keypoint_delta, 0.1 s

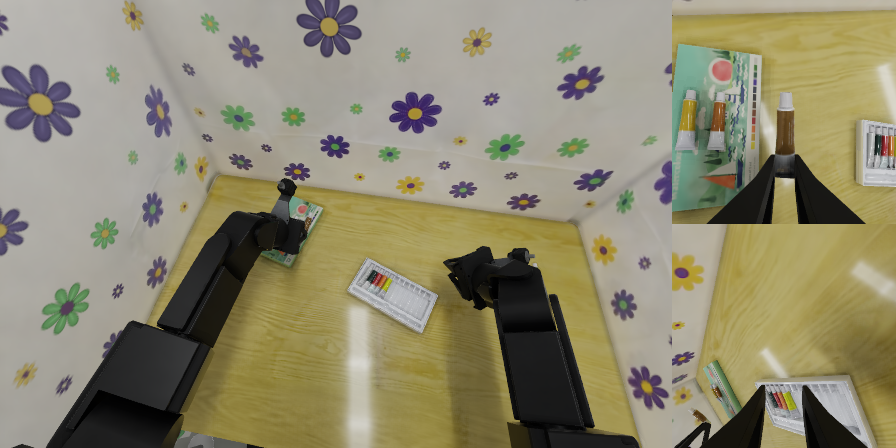R 245 583 241, -29 79 54, 39 61 -69, 28. L -76 583 322, 42 81 41, 88 -25 -41, 14. Base. Camera 678, 0 86 51, 100 -1 0

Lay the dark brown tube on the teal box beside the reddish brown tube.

R514496498533520495532515478 L508495510455518511479504500 B500500500
